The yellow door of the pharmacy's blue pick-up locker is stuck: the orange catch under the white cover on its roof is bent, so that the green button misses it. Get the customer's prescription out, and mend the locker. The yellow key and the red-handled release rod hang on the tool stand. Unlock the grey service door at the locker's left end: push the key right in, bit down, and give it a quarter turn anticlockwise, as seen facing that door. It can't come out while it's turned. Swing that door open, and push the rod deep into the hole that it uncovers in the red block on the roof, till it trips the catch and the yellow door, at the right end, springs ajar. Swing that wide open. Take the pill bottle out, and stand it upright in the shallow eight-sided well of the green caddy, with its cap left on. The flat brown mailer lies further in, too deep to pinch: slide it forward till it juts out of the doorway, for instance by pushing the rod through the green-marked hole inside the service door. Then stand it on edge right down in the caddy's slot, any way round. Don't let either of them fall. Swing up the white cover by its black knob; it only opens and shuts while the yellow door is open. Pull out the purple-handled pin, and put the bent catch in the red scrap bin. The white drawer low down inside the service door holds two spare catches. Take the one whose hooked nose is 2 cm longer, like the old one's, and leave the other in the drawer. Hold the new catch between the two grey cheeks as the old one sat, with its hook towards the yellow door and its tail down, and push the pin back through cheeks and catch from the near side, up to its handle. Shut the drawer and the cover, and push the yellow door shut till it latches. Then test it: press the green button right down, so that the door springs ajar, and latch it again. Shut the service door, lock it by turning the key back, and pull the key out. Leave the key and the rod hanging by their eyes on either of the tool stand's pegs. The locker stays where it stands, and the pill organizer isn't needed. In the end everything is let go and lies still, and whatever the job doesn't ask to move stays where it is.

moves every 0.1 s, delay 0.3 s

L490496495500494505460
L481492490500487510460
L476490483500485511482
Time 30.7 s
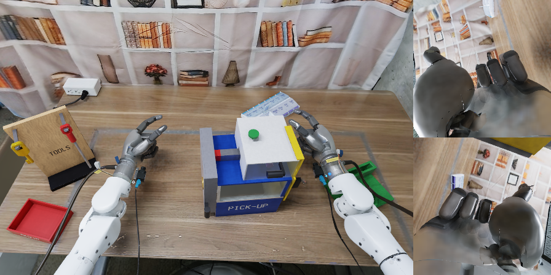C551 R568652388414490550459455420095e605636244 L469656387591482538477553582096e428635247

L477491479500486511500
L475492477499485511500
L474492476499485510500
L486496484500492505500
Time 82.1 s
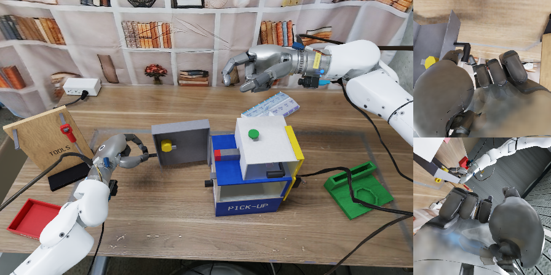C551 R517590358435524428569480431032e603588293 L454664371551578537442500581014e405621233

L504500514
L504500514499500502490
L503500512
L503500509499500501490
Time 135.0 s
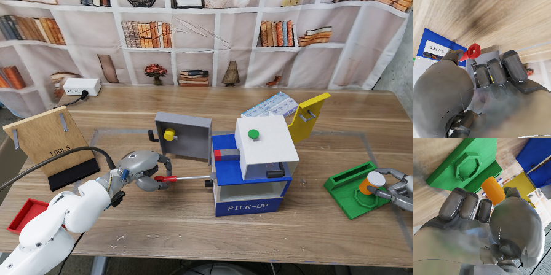C551 R622671342424549543446489417039e637607219 L474669347546589503495500600013e402617230

R508504499500503499490
R507504499500503500490
R507505499500503500490
R507506499
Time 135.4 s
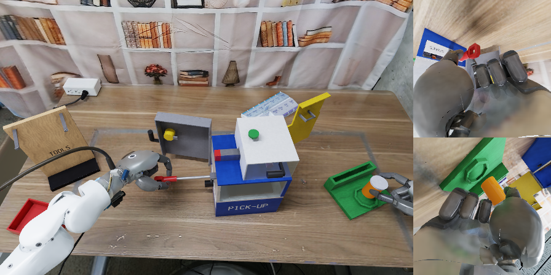C551 R625674341426549546442488420039e635609217 L474669347546589503495500600013e402617230

R505504499
hold
hold
hold
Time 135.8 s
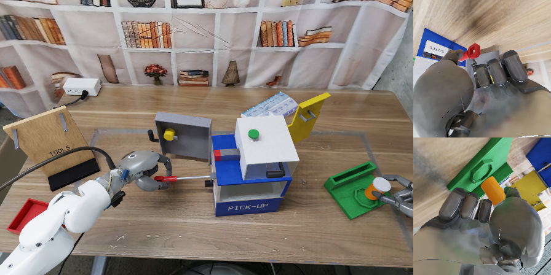C551 R628676341428549548439488421039e635610217 L474669347546589503495500600013e402617230

hold
R497505502 L508500501
R495511503499500500490 L517500502
R496512502 L524499501
R499510502 L525498502
R501509501 L524498502
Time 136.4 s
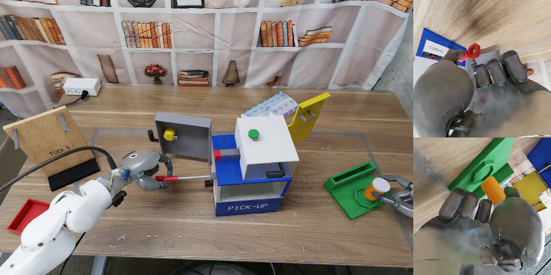C551 R628677341428549548439489421039e634611217 L475669348546589503495500600013e402618230

R500507501 L521498502
R500505500 L516498501
R500504500 L513498501
R500504500 L511498501
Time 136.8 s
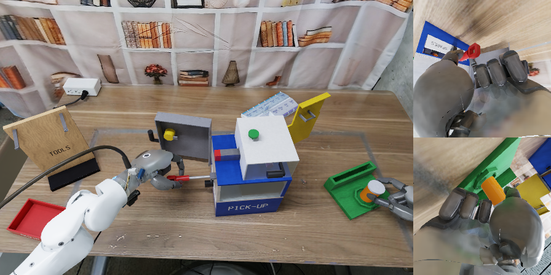C551 R627682342428550548439488422039e632615219 L485669348546589503495500600013e406621232

R500504500 L510499501
R500503500 L510499501
R500502500 L507499501
L507498501
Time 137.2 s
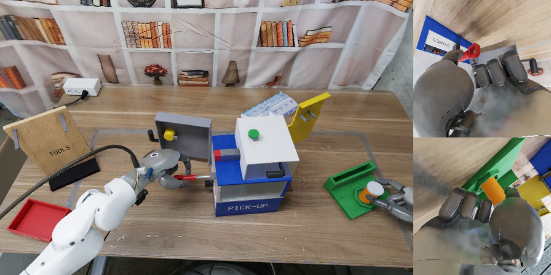C551 R627683342428550548439488422039e631616220 L489669349546589503495500600013e407623234

L507498501
L508498501
L505499500
L502499500
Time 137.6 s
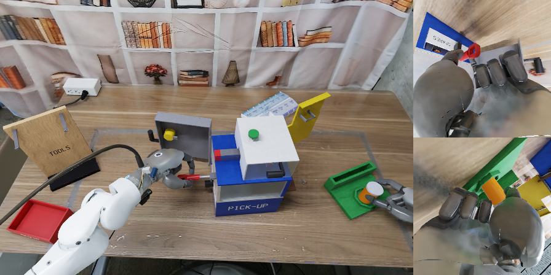C551 R627683342428550548439488422039e631617220 L491669349546589502495500600013e408624234

hold
hold
hold
hold
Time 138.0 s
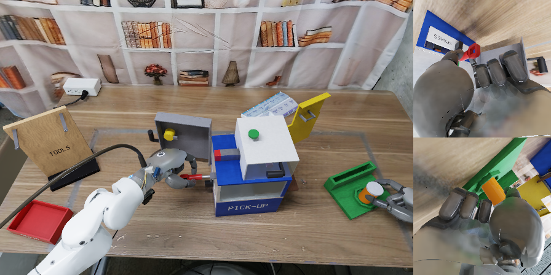C551 R627683342428550548439488422039e631617220 L492669349546589502495500600013e409625235

R500501500500500500529 L487499499
R500501500500500500529 L473499498
R509494495500500500518 L463500497
R518487490 L461500498
R515476492502500497500 L459501499
R505470496504500494500 L459502498
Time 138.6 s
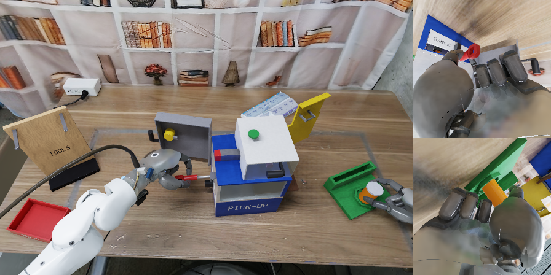C551 R627683341427550548440487421061e632615219 L485668348547588502496500600013e406621233

R488468504506498492500 L463502498
R476474508506498491500 L468502499
R472475511507498491500 L471502499
R480483507504498495500 L480501500
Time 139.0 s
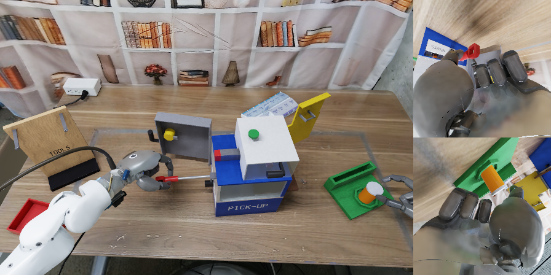C551 R630673340431553550439496421061e636608216 L472668347547588502496500600013e401616229

R481482507504498495500e501497493 L480497502
R479479510506499492500e500498491 L479492502
R475470513508500492500 L474490504
R483478509506500495500 L482493503
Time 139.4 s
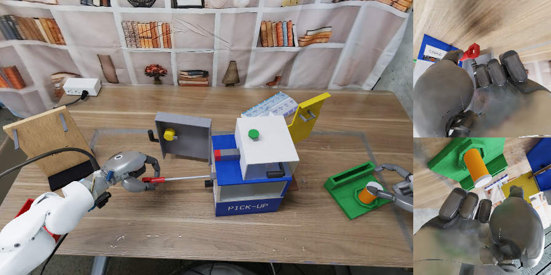C551 R621667343436557551441507419061e638602215 L464668347547588502496500600013e399613228

R475474510507498493500 L489475510502501501490
R467467514510499488500e499501494 L494455517503502501490
R457456517512498487500e498504494 L498440524505502502490
R459453516513500488500 L502438525506501502490
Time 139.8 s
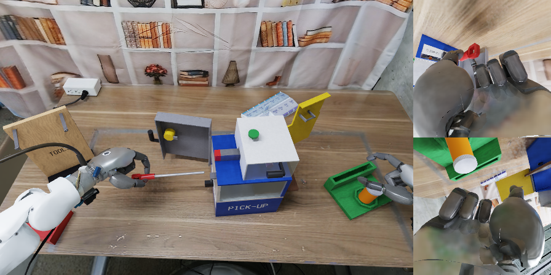C551 R613659347443559557443521421061e639601213 L458664348547588501496500600013e397609229

R458453515514500487500 L511440522506501503490
R456454513513500488500 L517442521506502503490
R455456512513500488500e496511508 L526444519506503503490
R455456511513500488500e494516510 L531447518506502504490
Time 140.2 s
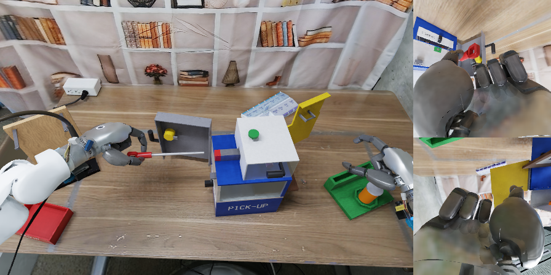C551 R600645353453560565449542425061e638601213 L459645355545589505498495600013e395605234

R456456510513502489500 L538449515506502504490
R455455508513503488500 L540450513506502504490
R452457505512503489500 L544452512506502504490
R451458504512503489500 L546453511506503505490
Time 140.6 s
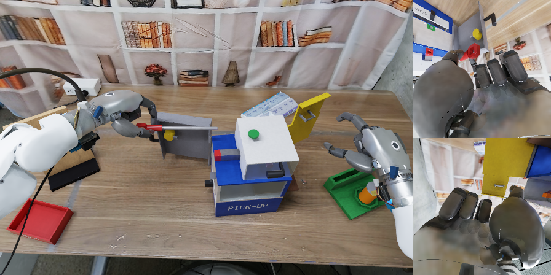C551 R582626359468555577460566437061e637606218 L471622362540591511501488599013e396602245

R450460502511505490500 L548453509506503505490
R448462501510506490500 L548453509506502505490
R445465498508506491500 L548453507506503505490
R444468498506507492500 L548453506506503505490
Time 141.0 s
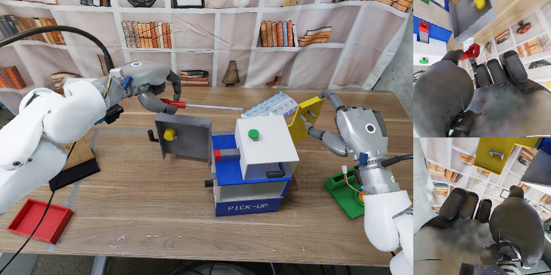C551 R567612361482547586469581450061e633612227 L485609366534593515504483598013e400601257

R450477497504506494500 L529469504504502503490
R457485498502505495500 L512485501
R462488499501506495500 L500498502
R475492500500504498500e468516511 L498500502
